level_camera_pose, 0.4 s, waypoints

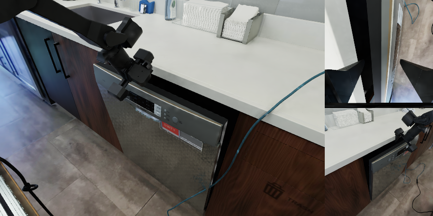R -76 378 595, 32 86 40, -55 51 -66, 86. Camera 332, 1 63 78, 100 -1 0
R481594399532586540445551434086

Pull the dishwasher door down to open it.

R481599399528589536443545431086
